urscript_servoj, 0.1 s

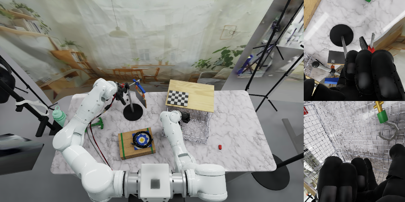R joints -67 -100 80 -69 -136 34 72, 495 -222 81, 6 3 -100, -44 90 0, 50, tips -11 -115 196, 11 -165 199, 11 -119 114, 15 -111 103, 21 -115 96. L joints 17 -42 -33 -91 28 -3 -72, 534 230 355, -27 2 -96, 96 0 -27, 89, tips -76 98 199, -65 211 196, -11 118 119, -7 115 105, 2 117 92. Camera -119 -7 1290, 56 2 -83, -1 -100 -3
servoj([-1.1724, -1.7521, 1.4026, -1.2125, -2.3818, 0.6000, 1.2583]) # right
rq_move(118) # right
set_thumb([-0.011, -0.115, 0.196]) # right
set_index([0.011, -0.165, 0.199]) # right
set_middle([0.011, -0.119, 0.114]) # right
set_ring([0.015, -0.111, 0.103]) # right
set_little([0.021, -0.115, 0.096]) # right
servoj([0.2911, -0.7359, -0.5702, -1.5827, 0.4917, -0.0604, -1.2489]) # left
rq_move(5) # left
set_thumb([-0.076, 0.098, 0.199]) # left
set_index([-0.065, 0.211, 0.196]) # left
set_middle([-0.011, 0.118, 0.119]) # left
set_ring([-0.007, 0.115, 0.105]) # left
set_little([0.002, 0.117, 0.092]) # left

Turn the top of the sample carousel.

servoj([-1.1953, -1.7589, 1.3961, -1.2238, -2.3901, 0.6119, 1.2549]) # right
rq_move(122) # right
set_thumb([-0.010, -0.115, 0.196]) # right
servoj([0.2745, -0.7284, -0.5821, -1.5910, 0.4687, -0.0594, -1.2707]) # left
rq_move(0) # left
set_thumb([-0.075, 0.098, 0.199]) # left
set_index([-0.064, 0.211, 0.196]) # left
